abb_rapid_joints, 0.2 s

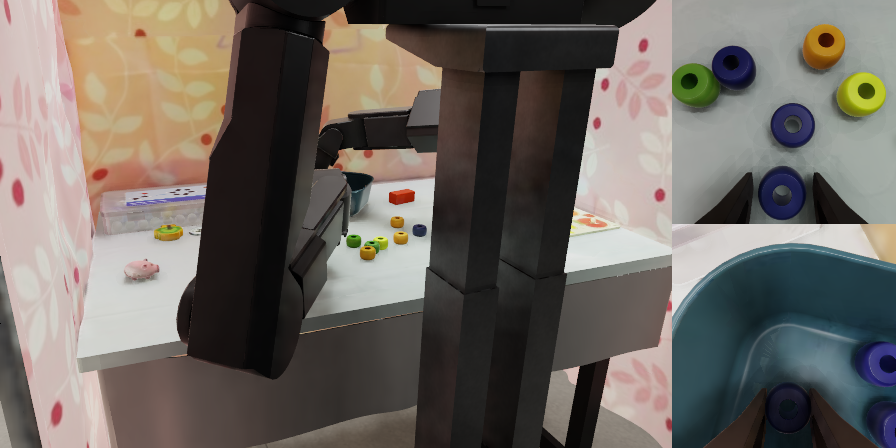R joints -50 8 58 -50 -40 29 47, 553 35 23, 24 49 -84, 90 -43 1, 26. L joints -12 -13 -39 117 -5 34 -67, 273 95 17, 58 -7 -82, -11 -99 0, 37. Camera -578 382 391, 87 -35 -34, -37 -93 1
T_ROB_R: MoveAbsJ [-50.3,8.0,58.4,-50.2,-40.2,29.1,47.0], vmax, fine, tool0;
T_ROB_R: g_MoveTo 26.4;
T_ROB_L: MoveAbsJ [-11.6,-12.9,-39.5,117.2,-4.6,33.6,-66.7], vmax, fine, tool0;
T_ROB_L: g_MoveTo 37.4;

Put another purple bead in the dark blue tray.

T_ROB_R: MoveAbsJ [-50.3,8.1,58.3,-49.6,-40.4,29.8,46.4], vmax, fine, tool0;
T_ROB_R: g_MoveTo 39.0;
T_ROB_L: MoveAbsJ [-11.5,-12.8,-39.4,117.2,-4.2,33.5,-67.2], vmax, fine, tool0;
T_ROB_L: g_MoveTo 12.0;
